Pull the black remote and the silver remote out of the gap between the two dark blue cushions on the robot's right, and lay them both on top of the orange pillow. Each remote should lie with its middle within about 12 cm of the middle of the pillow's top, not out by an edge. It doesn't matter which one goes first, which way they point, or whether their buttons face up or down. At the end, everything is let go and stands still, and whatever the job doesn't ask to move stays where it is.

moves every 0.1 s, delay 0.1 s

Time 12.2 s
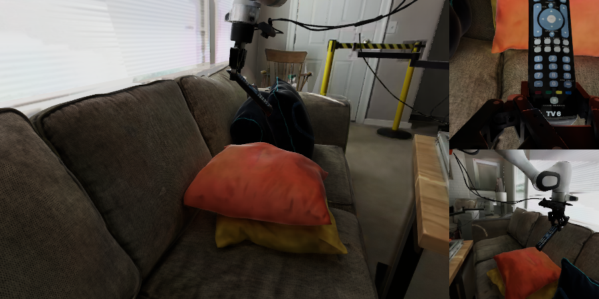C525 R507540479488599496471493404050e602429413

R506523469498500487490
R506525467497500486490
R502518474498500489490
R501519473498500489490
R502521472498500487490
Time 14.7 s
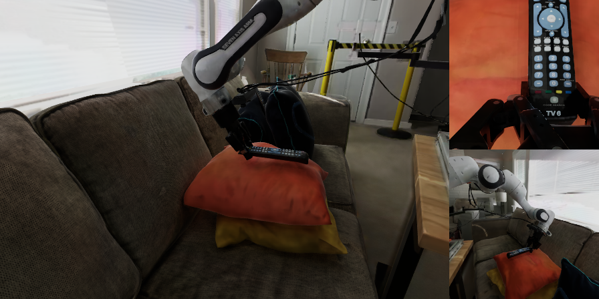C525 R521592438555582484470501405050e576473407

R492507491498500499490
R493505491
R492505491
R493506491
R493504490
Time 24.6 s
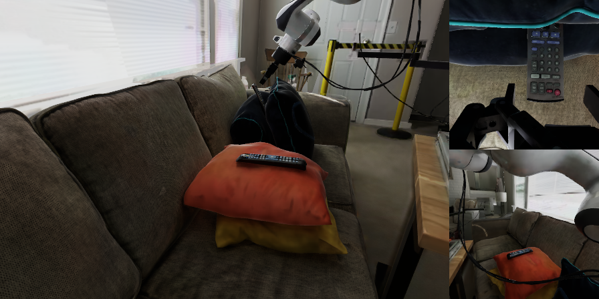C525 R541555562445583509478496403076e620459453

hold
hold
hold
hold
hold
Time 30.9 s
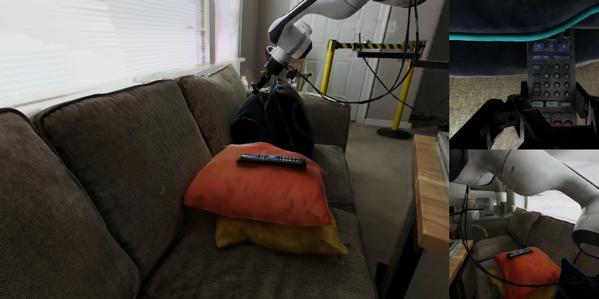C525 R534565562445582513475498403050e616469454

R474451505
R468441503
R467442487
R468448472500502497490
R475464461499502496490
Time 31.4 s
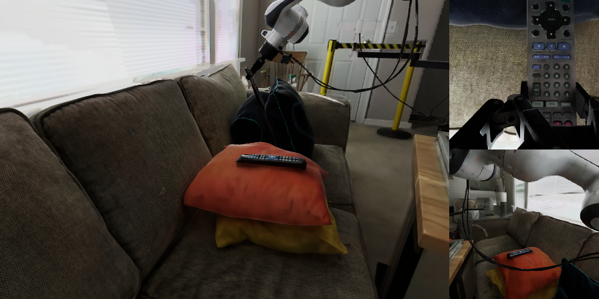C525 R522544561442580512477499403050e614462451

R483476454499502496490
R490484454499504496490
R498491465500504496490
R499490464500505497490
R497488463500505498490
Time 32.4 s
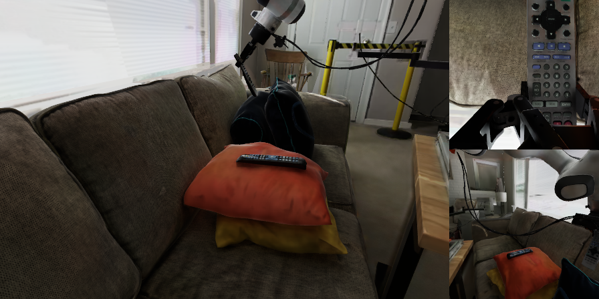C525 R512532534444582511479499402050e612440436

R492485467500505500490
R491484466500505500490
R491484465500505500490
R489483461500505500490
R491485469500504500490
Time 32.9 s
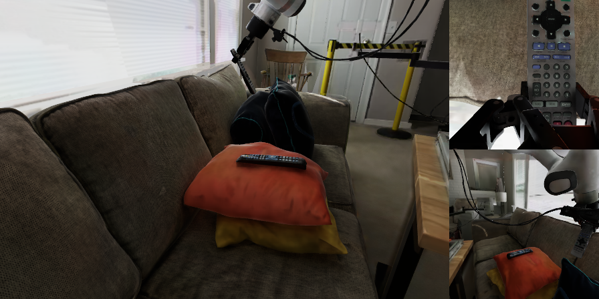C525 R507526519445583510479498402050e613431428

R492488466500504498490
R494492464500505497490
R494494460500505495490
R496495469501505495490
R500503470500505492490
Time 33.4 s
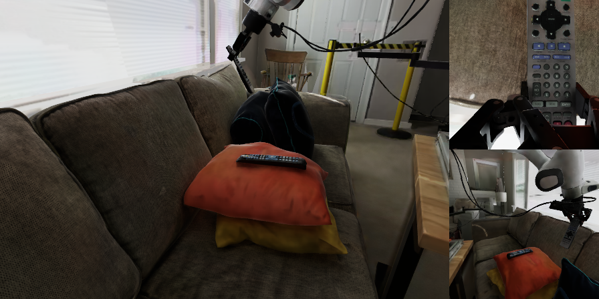C525 R503524503447585509479497402050e613426421

R504510470500505490490
R505517467499505487490
R504514474499504490490
R506519476498504488490
R510524479497504486490
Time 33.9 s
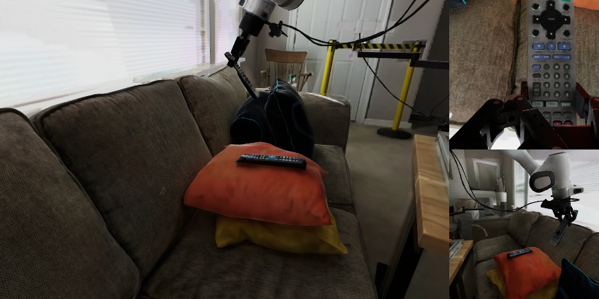C525 R504529491457590508477498403050e611423415

R513529479497504483490
R511534480497504483490
R509538481497504482490
R507541483498504482490
R506542485498504482490
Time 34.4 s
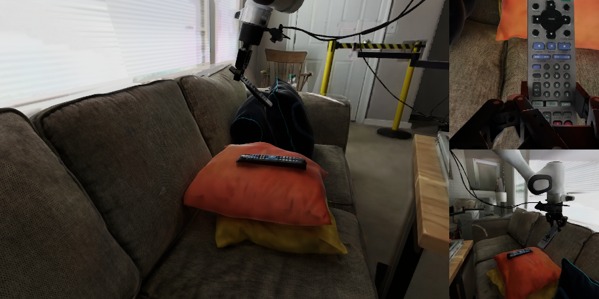C525 R511540480477597502476496403050e608424412

R504542486499504482490
R502541488499504482490
R501541489499504482490
R500541489499504481490
R500542490500503481490
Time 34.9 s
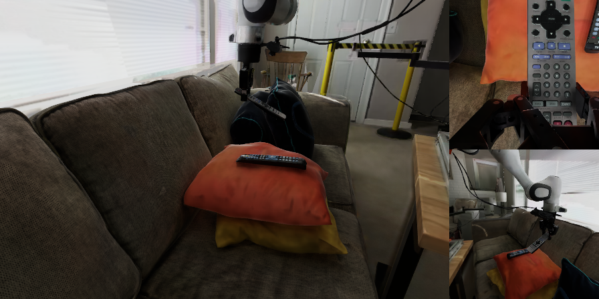C525 R518557468501600494474494403050e600431412

R500542490500503481490
R500543490501503481490
R500544491501503481490
R498546494502503483490
R497548496502502485490
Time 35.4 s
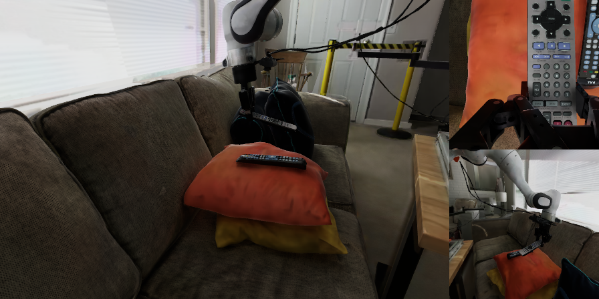C525 R522571459523597488473494404050e591441412

R496549498503502486490
R495540502503502489490
R492536506504502492490
R491532508505502494490
R490528509505502495490
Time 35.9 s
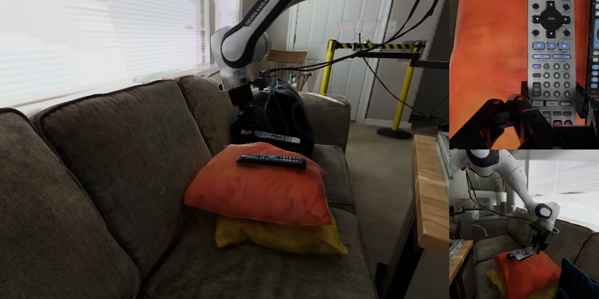C525 R524584456533593485472495404050e585452413

R491525509505502496490
R491522509505502496490
R491519508505501497490
R491517508505501497490
R492516508505502497490
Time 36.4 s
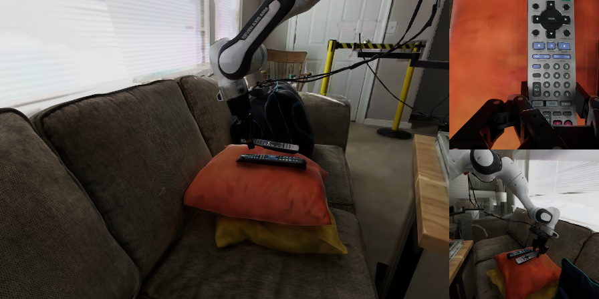C525 R524592456535592485472495404050e583458414

R492516507505502497490
R492516507505502497490
R492514507505501497490
R492511507504501498490
R492508507504502498490
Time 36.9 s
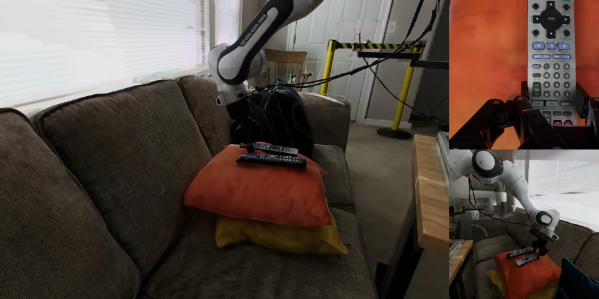C525 R524595456536592485472496404050e582461415

R492507506504502498490
R493506506504502498490
R493506506505502498490
R493506506504501499490
R493505505503500500490
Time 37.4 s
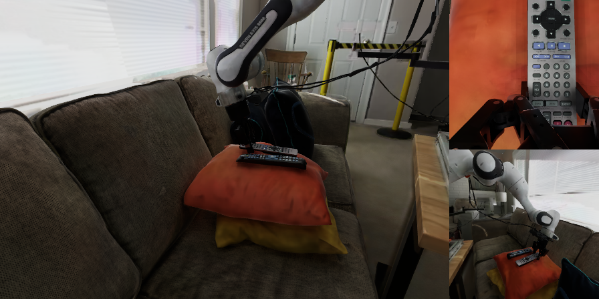C525 R524596457538592486470498405050e581463415

R493503504
R494502503
R495502502
R497502501
R499502500
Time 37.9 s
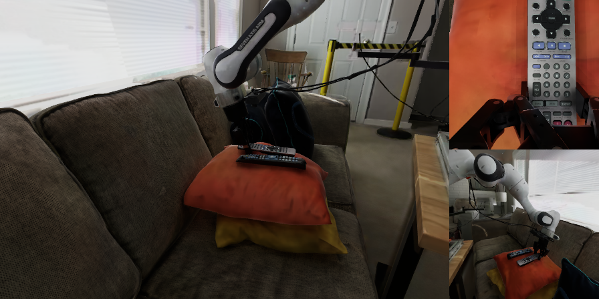C525 R522596458538592488471500404050e581465415

hold
hold
hold
R499500500500500501527
R499500500500500500527
R498485500500500500527
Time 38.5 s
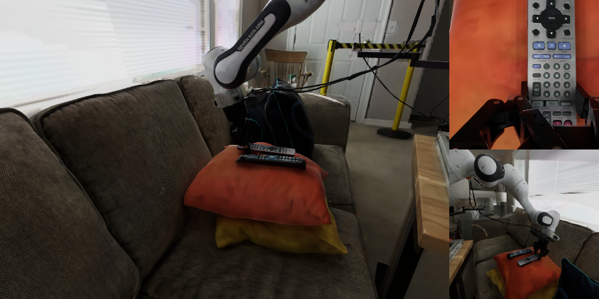C525 R522596458537592488471500404053e581465415

R498469500500500500520
R499451499500500499513
R501435499499501498505
R505425497499501497507
R509421496498501497505
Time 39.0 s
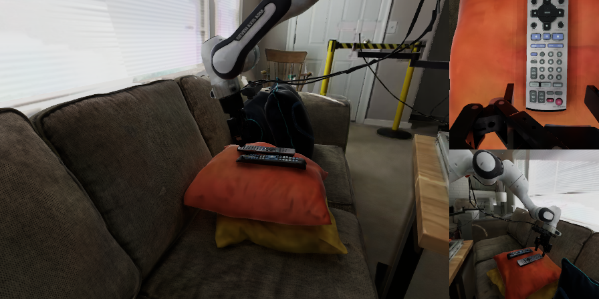C525 R517585460535593490471500404080e582460414

R512422495498500496509
R516424494498500496505
R518445494498500496505
R519464493498500496500
R520481492498500495500
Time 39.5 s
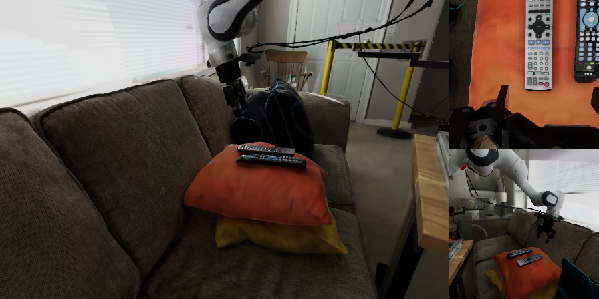C525 R514564460534594490471500404089e586450413

R520490493498500495500
R519492493498500495500
R518490494498500496500
R514489495499500497500
R510490496
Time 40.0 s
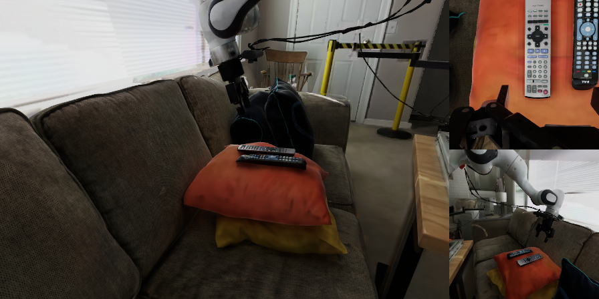C525 R518563459536593489470500404089e587448412

R505492497
R502496498
hold
R500502501
R499503502
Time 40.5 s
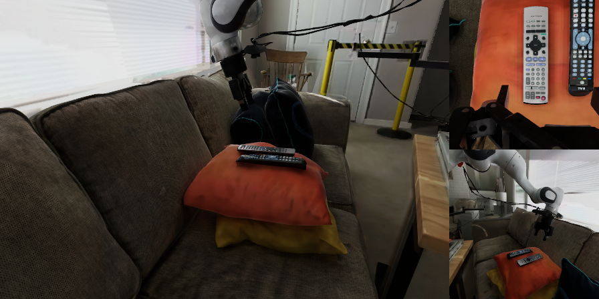C525 R520560458538592488470500404089e588445411

R498503502
R497502502
R497502502
R497502502
R497502502
R497502502
R497502502
R497502502
R497502502
R497502502
R497502502
R498502501
R499502501
hold
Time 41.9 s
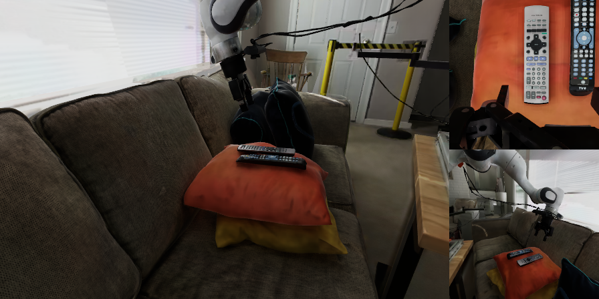C525 R520561458537592489470500404089e588446411

hold
hold
hold
hold
hold
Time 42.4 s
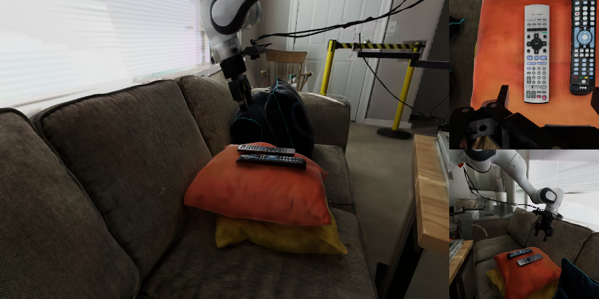C525 R519561458537592489471500404089e588446411

hold
hold
hold
hold
hold
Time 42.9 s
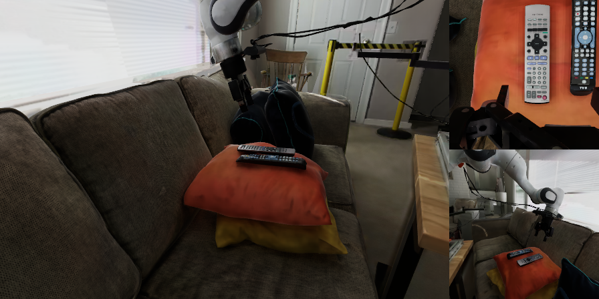C525 R520561459537592489471500404089e588446411

hold
hold
hold
hold
hold
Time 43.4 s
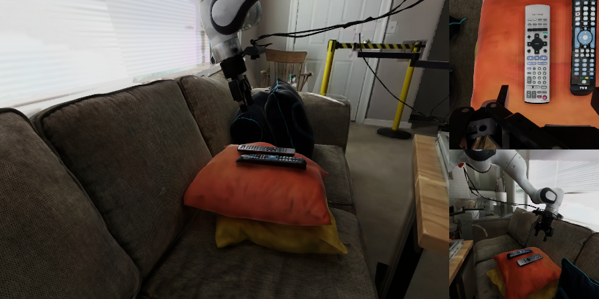C525 R520561459537592489471500404089e588446412

done
